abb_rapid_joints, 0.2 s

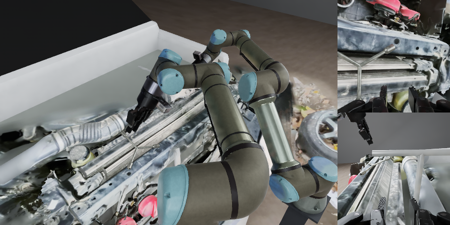R joints 62 -37 32 -21 -34 27, 728 -289 252, -6 97 -24, 100 4 -7, 34. L joints 50 -77 72 -75 -60 -50, 590 167 317, 19 50 -85, -19 86 46, 32. Camera -18 610 993, 53 -57 -63, -73 -69 0
T_ROB_R: MoveAbsJ [61.9,-37.2,31.9,-20.7,-34.4,26.9], vmax, fine, tool0;
T_ROB_R: g_MoveTo 34.0;
T_ROB_L: MoveAbsJ [50.5,-76.6,71.6,-74.5,-59.7,-50.0], vmax, fine, tool0;
T_ROB_L: g_MoveTo 32.0;

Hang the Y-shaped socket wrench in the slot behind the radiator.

T_ROB_L: MoveAbsJ [49.9,-73.2,67.8,-71.5,-58.9,-52.2], vmax, fine, tool0;
T_ROB_L: g_MoveTo 32.5;
